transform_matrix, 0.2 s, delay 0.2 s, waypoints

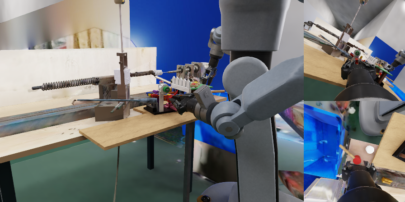R 253 -399 55, 26 -5 -96, 17 99 0, 68. L 265 92 91, 82 -57 -1, -49 -72 49, 14. Camera -71 926 307, 44 -86 -25, -89 -45 0
right matrix: -0.951 0.166 0.260 0.253 0.159 0.986 -0.046 -0.399 -0.264 -0.002 -0.964 0.055; gripper: 0.068
left matrix: 0.290 -0.494 0.820 0.265 0.396 -0.718 -0.572 0.092 0.871 0.491 -0.013 0.091; gripper: 0.014

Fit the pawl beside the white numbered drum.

right matrix: -0.951 0.165 0.261 0.253 0.159 0.986 -0.045 -0.399 -0.264 -0.002 -0.964 0.055
left matrix: 0.282 -0.500 0.819 0.269 0.405 -0.711 -0.574 0.088 0.869 0.494 0.002 0.092; gripper: 0.000
